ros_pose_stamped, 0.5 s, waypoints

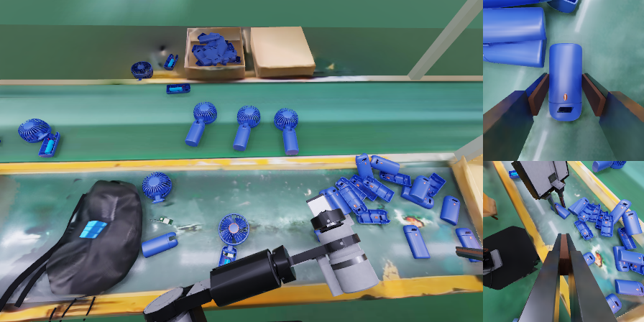R 371 -295 195, 32 56 -77, 87 -50 0, 0. L 459 -113 18, 13 -40 -91, -95 -32 0, 39. Camera 322 163 659, 50 -3 -87, -3 -100 2
right_pose: {position: {x: 0.3712, y: -0.2955, z: 0.1952}, orientation: {x: -0.814, y: -0.471, z: -0.295, w: 0.170}}
right_gripper: {position: 0.0000}
left_pose: {position: {x: 0.4593, y: -0.1126, z: 0.0181}, orientation: {x: 0.792, y: -0.570, z: 0.176, w: 0.126}}
left_gripper: {position: 0.0391}

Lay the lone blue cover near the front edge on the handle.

right_pose: {position: {x: 0.3709, y: -0.2955, z: 0.1949}, orientation: {x: -0.813, y: -0.471, z: -0.295, w: 0.171}}
left_pose: {position: {x: 0.4588, y: -0.1123, z: 0.0356}, orientation: {x: 0.788, y: -0.576, z: 0.175, w: 0.131}}
left_gripper: {position: 0.0302}
